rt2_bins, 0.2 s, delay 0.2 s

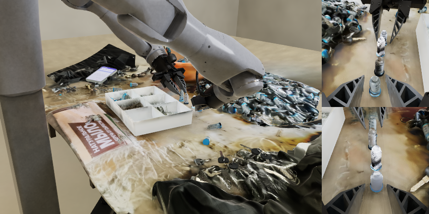R 505 -132 11, 11 75 -66, 99 -15 0, 28. L 513 -14 27, 10 -80 -59, -99 -12 0, 28. Camera -125 -849 396, 51 77 -37, 83 -55 0

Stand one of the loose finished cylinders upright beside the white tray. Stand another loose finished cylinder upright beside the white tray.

0 128 127 128 128 128 128 164 128 128 128 128 128 128 162
